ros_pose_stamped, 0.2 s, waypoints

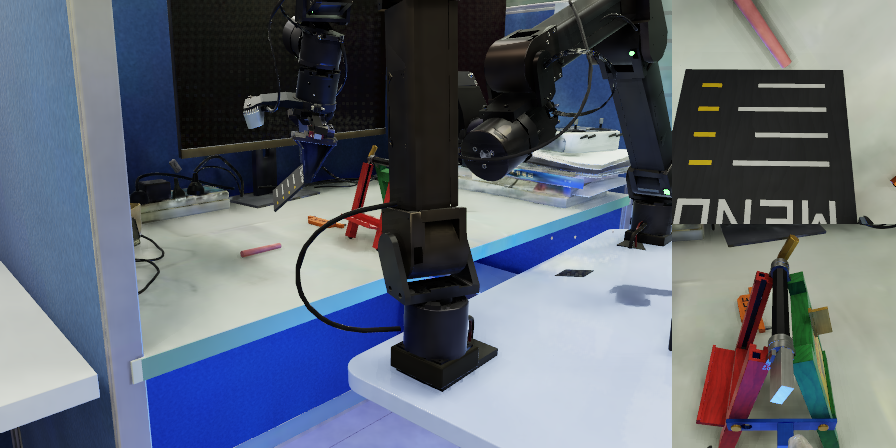R 184 70 155, 92 -19 -35, -19 -98 1, 26. L 334 186 144, 24 1 -97, 80 -57 19, 73. Camera -294 702 267, 71 -65 -26, -68 -74 0
right_pose: {position: {x: 0.1843, y: 0.0697, z: 0.1555}, orientation: {x: 0.818, y: -0.077, z: 0.567, w: 0.061}}
right_gripper: {position: 0.0260}
left_pose: {position: {x: 0.3344, y: 0.1859, z: 0.1436}, orientation: {x: 0.880, y: 0.460, z: 0.109, w: 0.053}}
left_gripper: {position: 0.0733}

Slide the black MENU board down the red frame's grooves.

right_pose: {position: {x: 0.1843, y: 0.0699, z: 0.1552}, orientation: {x: 0.818, y: -0.077, z: 0.567, w: 0.061}}
right_gripper: {position: 0.0261}
left_pose: {position: {x: 0.3168, y: 0.1367, z: 0.1765}, orientation: {x: 0.832, y: 0.535, z: -0.077, w: 0.126}}
left_gripper: {position: 0.0327}
